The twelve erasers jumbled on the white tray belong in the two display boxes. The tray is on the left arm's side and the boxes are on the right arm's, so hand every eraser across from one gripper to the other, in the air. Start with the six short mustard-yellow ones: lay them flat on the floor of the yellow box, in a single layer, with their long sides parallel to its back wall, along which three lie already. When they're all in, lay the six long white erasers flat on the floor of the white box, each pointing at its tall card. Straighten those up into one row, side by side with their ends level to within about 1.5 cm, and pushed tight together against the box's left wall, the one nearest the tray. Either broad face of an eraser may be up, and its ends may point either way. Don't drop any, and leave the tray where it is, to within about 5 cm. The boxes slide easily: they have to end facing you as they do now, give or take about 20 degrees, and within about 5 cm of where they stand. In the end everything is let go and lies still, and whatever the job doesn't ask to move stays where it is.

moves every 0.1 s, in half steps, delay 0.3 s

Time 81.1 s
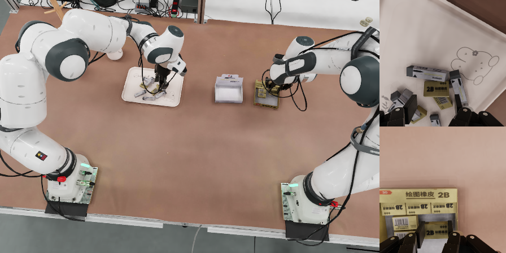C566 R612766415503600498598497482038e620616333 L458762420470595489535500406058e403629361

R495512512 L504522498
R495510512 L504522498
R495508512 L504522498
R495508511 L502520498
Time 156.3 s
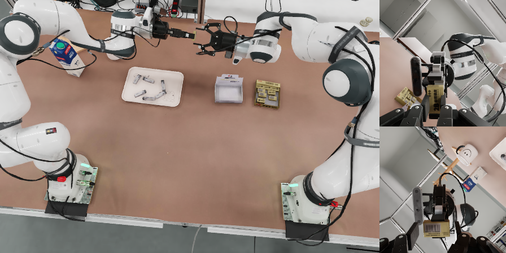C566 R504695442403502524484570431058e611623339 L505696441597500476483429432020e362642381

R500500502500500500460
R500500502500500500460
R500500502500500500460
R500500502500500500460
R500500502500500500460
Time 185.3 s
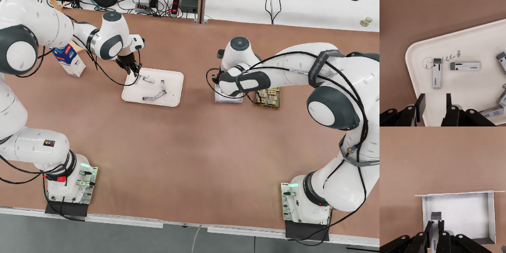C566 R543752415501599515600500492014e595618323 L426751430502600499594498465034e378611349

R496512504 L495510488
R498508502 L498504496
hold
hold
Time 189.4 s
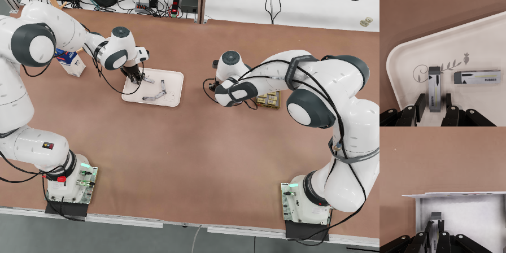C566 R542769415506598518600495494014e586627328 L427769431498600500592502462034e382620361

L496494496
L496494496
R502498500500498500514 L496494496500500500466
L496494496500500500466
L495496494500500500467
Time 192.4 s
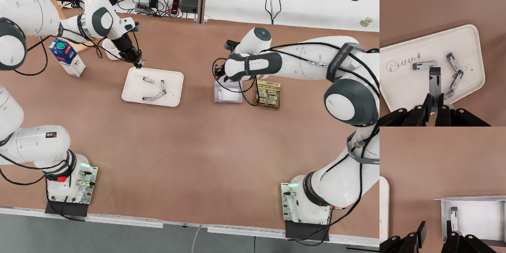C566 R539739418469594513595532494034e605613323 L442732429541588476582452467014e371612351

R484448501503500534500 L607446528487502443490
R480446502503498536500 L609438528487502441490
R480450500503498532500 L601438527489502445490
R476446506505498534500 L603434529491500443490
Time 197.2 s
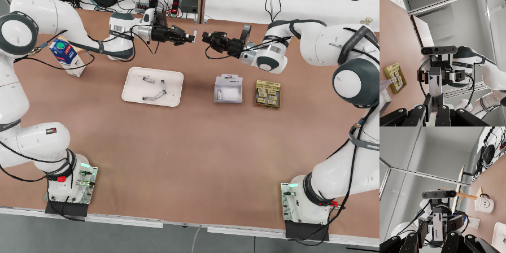C566 R514694441408496539506597524034e615619336 L504696437597501477495403474013e363637378

R502498496
R488498499
R476498502502498502500
R474500504
R469502509
R469506515
R467512517
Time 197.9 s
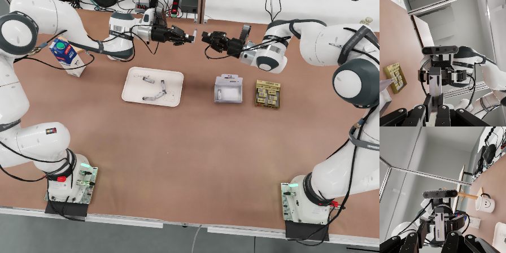C566 R512693441408496538506597525034e615619336 L504696437597501477495403474013e363637378

R468516521
R466520521
R466520523
R468520523
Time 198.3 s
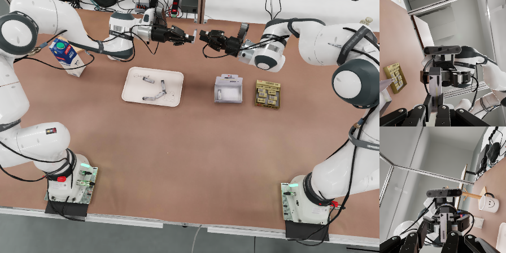C566 R510691441407495537505596526034e614619336 L504696437597501477495403475013e363637378

R474520522
R480520520
R484520520
R486518517
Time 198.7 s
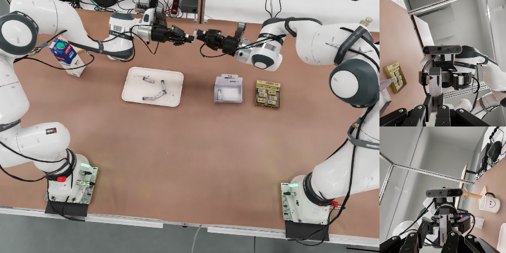C566 R507691442407495537505596526034e613620337 L504696437597501477495403475013e363637378

R486518517
R487516515
R491512511
R497506508
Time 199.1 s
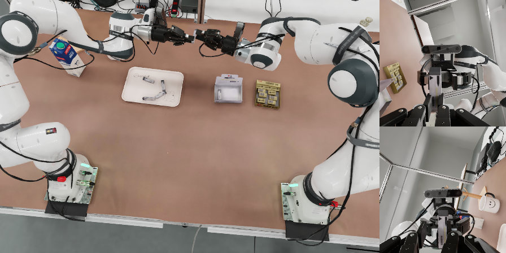C566 R506692443407495537505596526034e613621338 L504696437597501477495403475013e363637378

R501500506
R504496502
R504494500
R504496498
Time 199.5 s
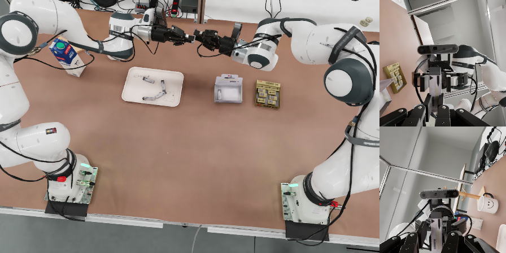C566 R504695444407495538505597525034e612623339 L504696437597501477495403475013e363637378

R504498496
R504498496
R502496496
R502496496
R502496496
R502496496
R504496496500500500465
R504496496500500500465
R504498496500500498467
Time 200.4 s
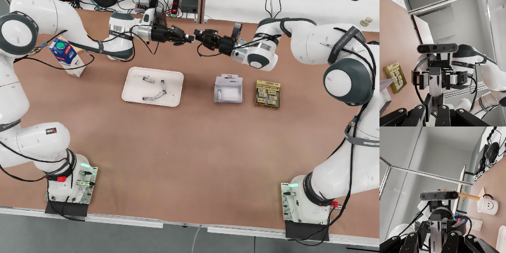C566 R505694445408495538505597525034e612623340 L504696437597501477495403475013e363637378

R502498496500500500484
R501500494500498500486
R501500494498498500486
R501502494498498500486
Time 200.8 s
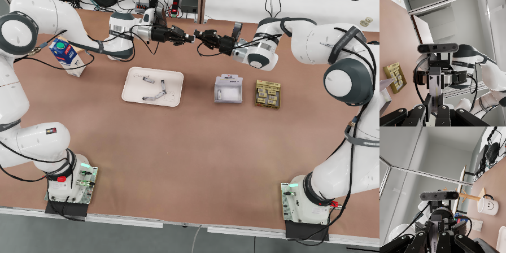C566 R505694445408495538506596526014e612623339 L504696437597501476495403475013e363637378

R501502494
R502502496
R500502496
R500502496
L500502504500498500515
L500502504500498500515
L500502504500498500515
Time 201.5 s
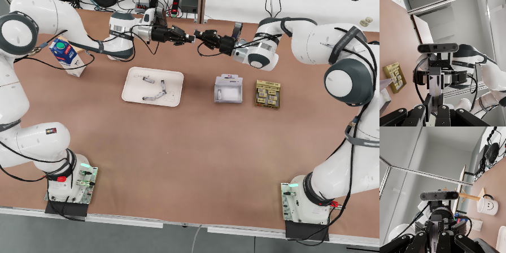C566 R505694444408495538506597525014e612622339 L504696436597501476495403475013e363637378

L500502504500498500507
hold
R498494500
R500494500
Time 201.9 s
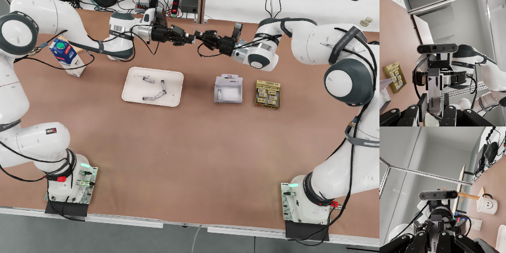C566 R505695444408496538506597524014e612622339 L504696436597501476495403475028e363637378

R500496502
hold
hold
hold
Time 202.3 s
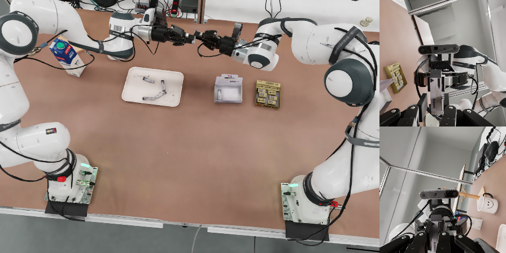C566 R505694444407496537505597525014e612622339 L504696437597502477496403475028e363637378

R518502496500502498490 L482498504500500500500
R535502489500500496490 L465498507500502502500
R552508479495500484490 L443502509503506516506
R566510472489500473490 L426506507507510528506
R573520465484500461490 L415518492510516539505
R575526459482502453490 L410526480513518549500
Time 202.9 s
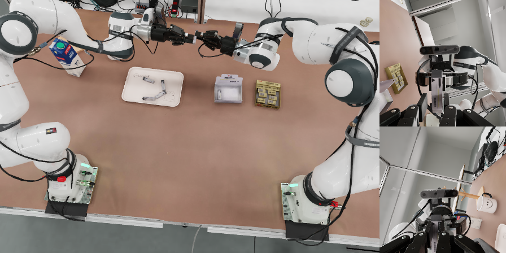C566 R507695443407498537507597524014e613621337 L502697439597503478497403474028e363636377

R572536453481502450490 L413538466515520553500
R568546452483502447490 L417550453515520555500
R562558452483502447490 L424566441517520557500
R556566453483502447490 L432576434517520557500
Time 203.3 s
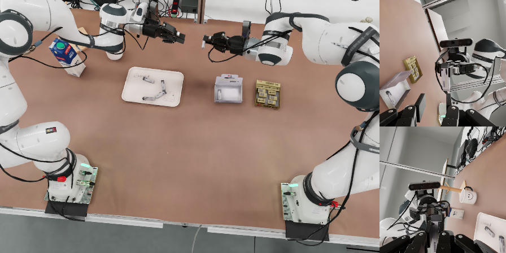C566 R518699439408520535527595516014e615615330 L491701440594522472512406469034e362631373

R550570455483502447490 L435580432519520556500
R546572456485502447490 L437580431521518558500
R542572458487502449490 L438580435523516558500
R541572460487502449490 L438580437525516558500
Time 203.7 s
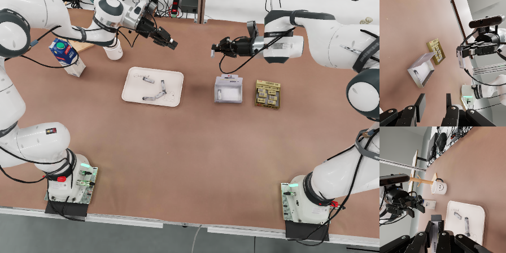C566 R528708433418548531552585508014e616611323 L482710434582546467531414459034e366624367

R541572460487504449490 L436578440527516556500
R541572462489504449490 L434578440527514556500
R539572462489504449490 L430578442529514554500
R539572462491502449490 L428576442529514554500
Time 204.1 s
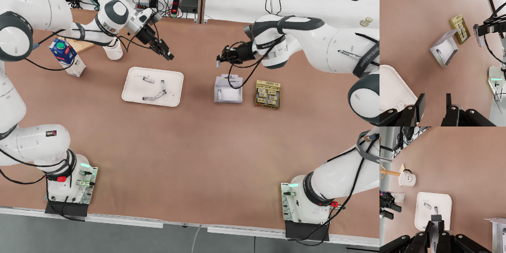C566 R535720427434571525574568501014e614609320 L477721427565569467547430446034e371619361

R537572464491502449490 L428576442531514551500
R535574467493502450490 L428574442531514551500
R531578471495502450490 L428572442533512551500
R526580476496502452490 L429566446531512549500
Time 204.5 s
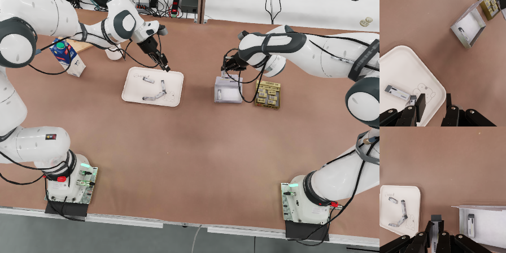C566 R542731421458588520590544496014e612610319 L471733420544586473556451434034e377615355

R513564485497500466490 L440544459523508536500
R505562491495500472490 L443536465521508532500
R504556498496498474490 L441532473521506530500
R502552502496498474490 L443530475521506528500
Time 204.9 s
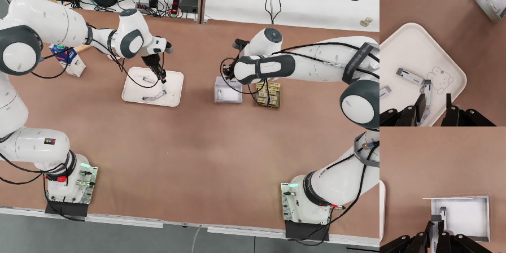C566 R548740416482597518598519494014e609610319 L465744413523596484560473425034e382613351

R495542507496498478490 L452524476516504523500
R485538511499498484490 L456516478514504519500
R483536516499498488490 L458512484512504517500
R483534516499498490490 L459508486511504515500
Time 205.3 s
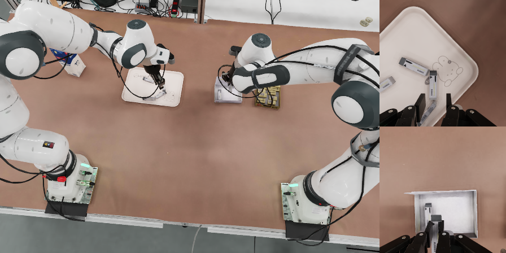C566 R552746413494599516599507493014e605612320 L462749410511599492560486421034e384612349

R483534516499498492490 L461506488509502515500
R483534516499498492490 L463506485509502515500
R483532516499498492490 L463506485509502515500
R483530514499496494490 L465504487509502513500
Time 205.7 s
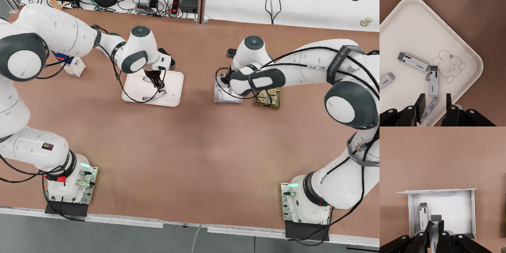C566 R552750413499599515600502492014e603614321 L460752409506600495559492419034e386612348

R481524514499496494490 L467502489507502509500
R481518514 L467498493507500507500
R481514514 L467496495507500507500
R481512514 L467496495505500508500
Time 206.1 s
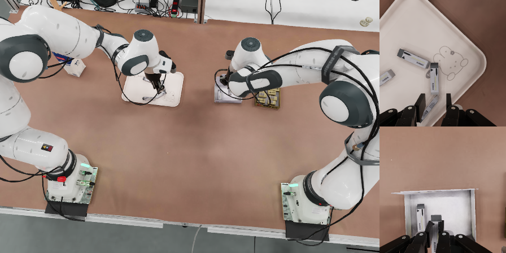C566 R552753413501599514600500492014e601615323 L459753407503600497558496419034e387612348

R483512514 L469494493505500508500
R485512511 L473494492505500506500
R489510509 L481494494
R494506505 L490496497
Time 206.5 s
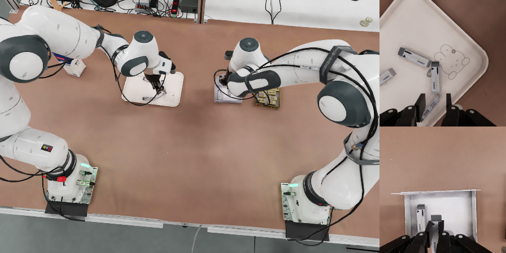C566 R551753414502599514600499493014e600616323 L458753407502600498558498419034e387612347

hold
hold
R504494498 L504504502
R504494496 L504504502
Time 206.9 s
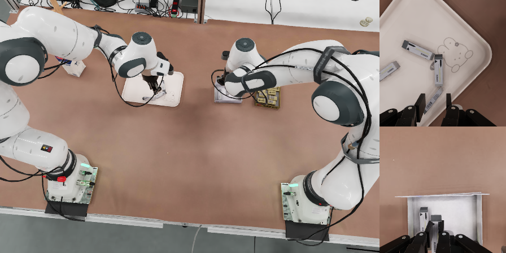C566 R549755415503599515600498494014e598617325 L455752406499600500558500419034e386611344

R502496496 L504504502
R502496496 L504504502
R502496496 L504504502
R502496496 L504504502
R502496496 L504504502
R502496496 L504504502
R502512496502500502490 L513532509
R504526498 L521556514502502500500
R504534498504498502490 L526570516504500498500
R502548500 L525574512
R498558504 L521564510
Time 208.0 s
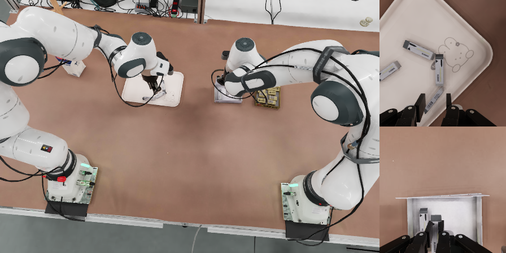C566 R549755415503599514600498494014e598618325 L455754407499600502558502418034e387611346

R499556506 L515544513
R497552506 L513534515
R495544507 L511526515
R493534509 L511520513
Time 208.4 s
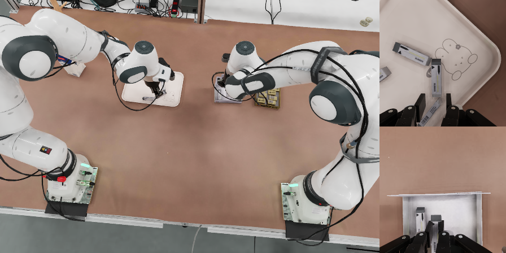C566 R550759414503599515600498494014e597619326 L456763407500600502558502418034e390615351

R491530509 L511518509
R489530509 L509516509
R487532509 L509514507
R487536509 L509514507
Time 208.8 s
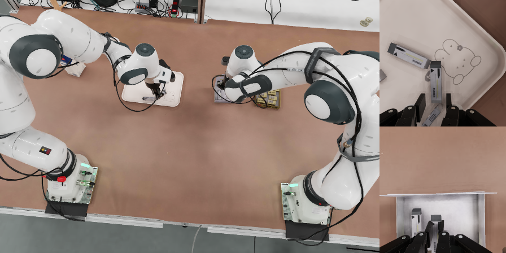C566 R551763414503599515600497495014e595621328 L457766408501600502558502419034e391617353

R485538509 L507514507
R487532511 L507512509
R487528511 L507510509
R487522513 L509508509
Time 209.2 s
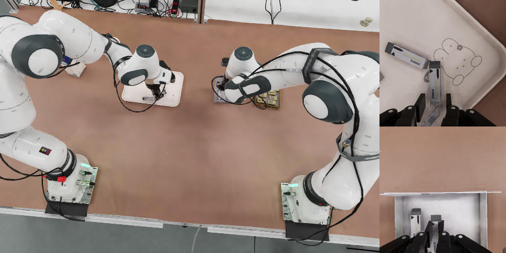C566 R550765414503599515600497495014e595621328 L457768407500600502558502418034e391618354

R487518513 L509506509
R487516515 L509506509
R487516515 L509506507
R489516513 L507506505
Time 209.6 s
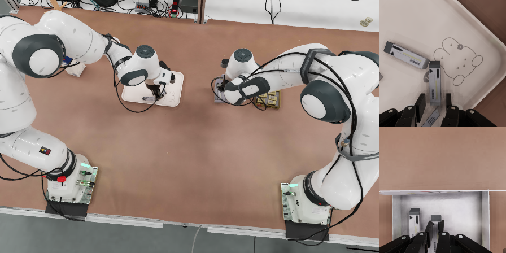C566 R550766414503599515600497495014e594622329 L456768407501600502558502419034e391618354

R493514509 L502504502
R497510506
R500504504
R500498502 L498496500
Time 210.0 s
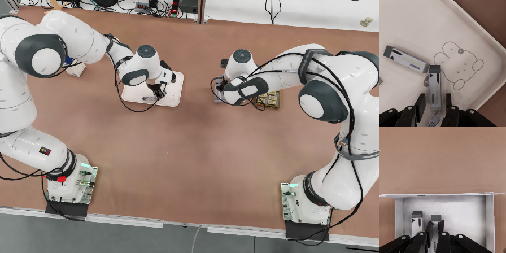C566 R549768415502599517600498495014e593623330 L458769409501600502558501419034e392619355

R502496498 L498496500
R500496496 L498496498
R500496496 L496496498
R500496496 L496496498
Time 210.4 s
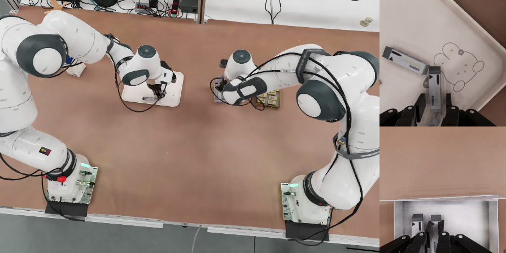C566 R549769416502599517600499494014e593624331 L458769409501600502558501419034e392619356

R500496496 L496496498
R502496496 L496496498
R502496496 L496496498
R502496496 L496496498
R502496496500500500514 L498496498500502502466
R502496496500500500505 L498496498500502502466
R502496496500500500505 L498496500500500500467
R502496496 L500496500500500500483
R502496496 L500496500500500500485
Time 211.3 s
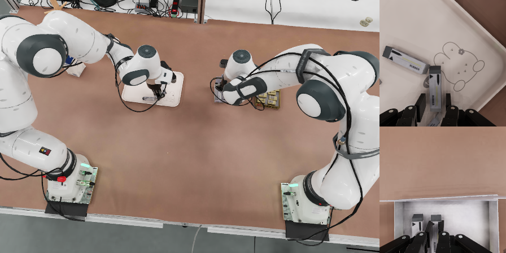C566 R549769416502599517600499494022e593624331 L458769409500600502558502419017e392619356

R502498496 L500496500500500500485
R502498496 L500496500500500500485
R502498496
R502500496
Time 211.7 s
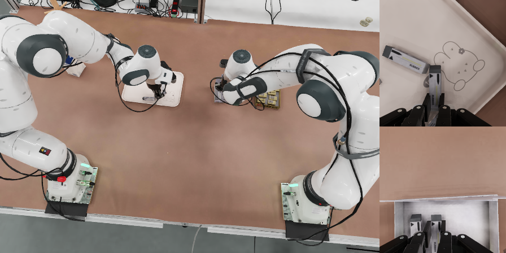C566 R549769416502599517600499494018e593624331 L458769409500600502558502419016e392619356

R502500496
R502500496
R502492496 L502480496
R502482498 L502460496
R504462500 L502436496491498489490
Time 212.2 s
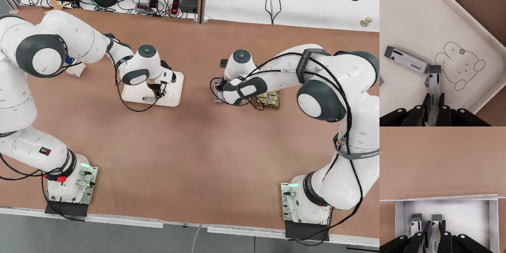C566 R548769415502599517600499494018e593624331 L457769409500600502558502419016e392619355

R504444500 L502418496484494479490
R506422499496500500500 L502406500475492466490
R506404497494500505500 L498404504472490460490
R504400498490498519500 L503406508470488457490
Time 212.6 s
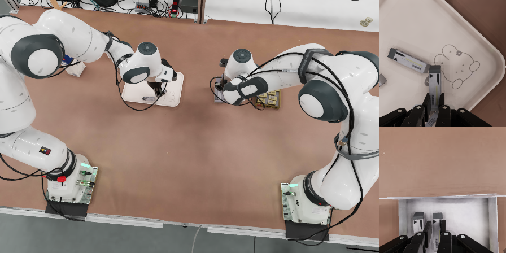C566 R548765416501599517600500494018e595622329 L460762408503600500559498419016e389616353

R504402500485498534500 L511408511470486457490
R504410504482496544516 L528412516470486455490
R505416508484496546516 L542412524472486452490
R497420512486498547515 L555412535471486450490
